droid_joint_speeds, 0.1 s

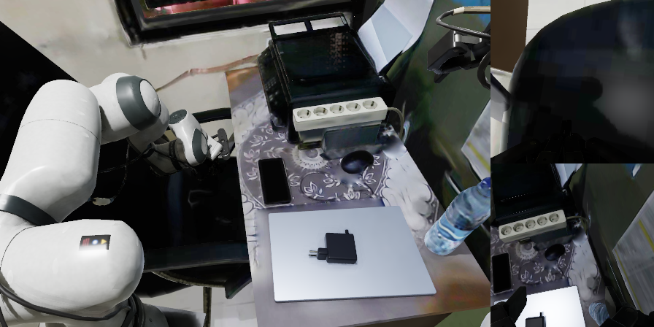R joints 8 -64 5 -162 -1 127 13, 351 -236 407, 50 1 -87, -1 -100 -2, 89. L joints 17 80 -14 -82 0 170 87, 667 325 -247, 20 -20 -96, -94 -31 -13, 0. Camera -101 -4 712, 64 18 -75, 17 -98 -9

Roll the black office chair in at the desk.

[0.00, 0.00, 0.00, 0.00, 0.00, 0.00, 0.00, 0.00, 0.02, 0.00, -0.01, 0.00, 0.00, 0.01, 0.02, 1.00]
